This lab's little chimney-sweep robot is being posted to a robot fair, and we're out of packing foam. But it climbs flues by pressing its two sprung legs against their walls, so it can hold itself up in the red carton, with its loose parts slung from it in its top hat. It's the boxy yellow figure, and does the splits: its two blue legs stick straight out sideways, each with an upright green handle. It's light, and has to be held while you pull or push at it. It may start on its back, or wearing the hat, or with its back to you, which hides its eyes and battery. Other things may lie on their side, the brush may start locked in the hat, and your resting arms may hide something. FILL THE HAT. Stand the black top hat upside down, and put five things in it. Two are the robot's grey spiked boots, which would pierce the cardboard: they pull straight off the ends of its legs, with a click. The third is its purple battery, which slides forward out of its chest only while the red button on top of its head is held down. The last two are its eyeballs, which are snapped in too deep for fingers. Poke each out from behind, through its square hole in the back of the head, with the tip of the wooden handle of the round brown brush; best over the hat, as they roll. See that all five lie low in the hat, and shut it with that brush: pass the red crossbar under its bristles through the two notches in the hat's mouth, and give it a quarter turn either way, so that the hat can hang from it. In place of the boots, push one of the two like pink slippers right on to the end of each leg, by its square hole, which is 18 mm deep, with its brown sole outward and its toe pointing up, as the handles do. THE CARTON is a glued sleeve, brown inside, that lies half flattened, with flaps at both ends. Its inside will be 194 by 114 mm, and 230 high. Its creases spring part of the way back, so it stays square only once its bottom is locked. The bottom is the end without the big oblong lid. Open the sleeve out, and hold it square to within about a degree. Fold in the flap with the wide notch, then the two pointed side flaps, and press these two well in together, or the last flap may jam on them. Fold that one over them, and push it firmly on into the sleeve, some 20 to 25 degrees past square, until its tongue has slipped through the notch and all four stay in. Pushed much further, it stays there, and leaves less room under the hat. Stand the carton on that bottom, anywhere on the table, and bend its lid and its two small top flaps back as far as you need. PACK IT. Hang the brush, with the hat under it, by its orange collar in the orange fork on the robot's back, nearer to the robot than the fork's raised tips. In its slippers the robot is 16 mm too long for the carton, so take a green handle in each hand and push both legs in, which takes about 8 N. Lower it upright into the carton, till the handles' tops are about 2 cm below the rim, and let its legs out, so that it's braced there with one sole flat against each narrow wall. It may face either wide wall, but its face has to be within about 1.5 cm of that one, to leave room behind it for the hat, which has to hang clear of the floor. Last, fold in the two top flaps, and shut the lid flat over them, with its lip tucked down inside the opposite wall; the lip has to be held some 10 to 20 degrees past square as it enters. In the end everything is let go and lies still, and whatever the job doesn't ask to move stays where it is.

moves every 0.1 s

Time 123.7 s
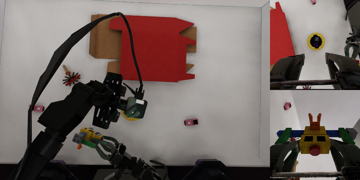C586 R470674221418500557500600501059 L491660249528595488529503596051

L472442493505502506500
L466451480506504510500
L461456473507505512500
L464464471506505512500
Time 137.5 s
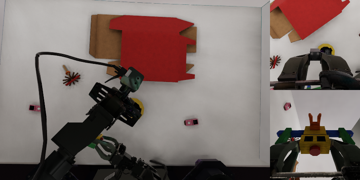C586 R470674221418500557500600501059 L494664256517596523420500560023

L505523496501491499490
L505522494501494499490
L504523492500496500490
L503526490500497500490
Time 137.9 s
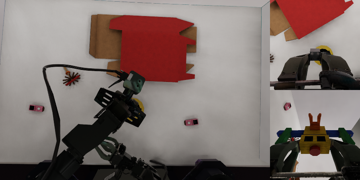C586 R470674221418500557500600501059 L497671254517595525416501554023

L503530488
L504536484
L504537484
L504533484
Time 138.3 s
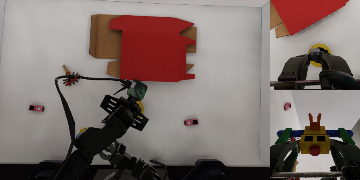C586 R470674221418500557500600501059 L500682250517595525415501553023

L502528488
L500524491
L499521493
L498517494
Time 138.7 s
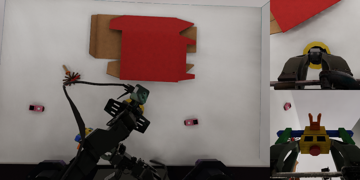C586 R470674221418500557500600501059 L501689248517595525415501553023

L498513494
L496512495
L497511496
L497511496
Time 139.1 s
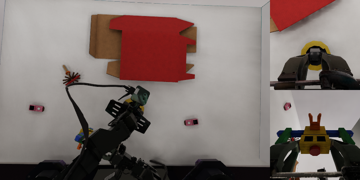C586 R470674221418500557500600501059 L502692247517595525416501554023

L496512495
L496512495
L496509496
L496506497
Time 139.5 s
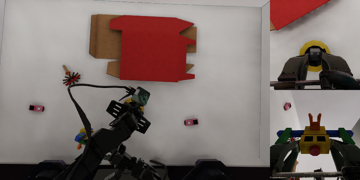C586 R470674221418500557500600501059 L502694246517595525416501554023

L496504497
L496504497
L496503497
L496503497
L496503497
L496503497
L496503497
L495503497
L495503497
L495503497
L495503497
L495503497
L497502499
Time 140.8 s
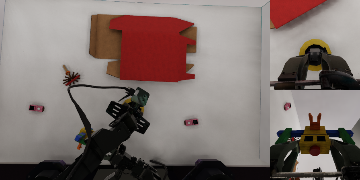C586 R470674221418500557500600501059 L501695246517595525415501553023

hold
hold
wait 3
L501507501
L502513503
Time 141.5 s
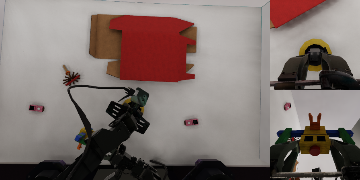C586 R470674221418500557500600501059 L501697246517595525415501553023

L502514503
L502514504
L501512504
L502510504
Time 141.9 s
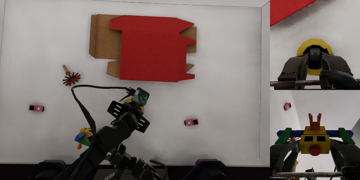C586 R470674221418500557500600501059 L502702246516596525416501554023

L502508505
L502507506
L503506506
L503505506
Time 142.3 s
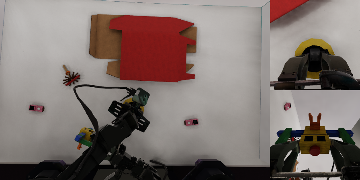C586 R470674221418500557500600501059 L502705246516596524416501554023

L502504506
L502502506
L503499506
L502499506
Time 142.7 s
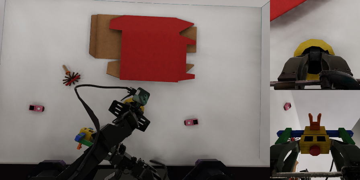C586 R470674221418500557500600501059 L502706246516596524416501554023

L502498505
L501499505
L501498505
L502498506
L501498505
L501498505
L501498505
L501498505
L502498505
L501498505
L501499503
L501499503
L500499503
L501499503
L501499503
L502499503
L502499503
L502499503
L501499503
L501499502
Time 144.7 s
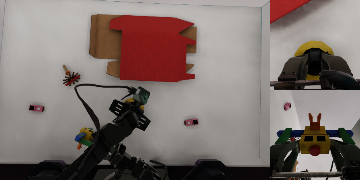C586 R470674221418500557500600501059 L503705247517595525416501554023

L500499502
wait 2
L500500501500499500514
L500500501500499500509
L500500501500500500506
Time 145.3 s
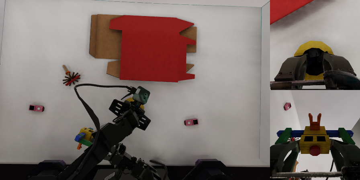C586 R470674221418500557500600501059 L503705248517595525415501553030

hold
hold
hold
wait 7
L497485497
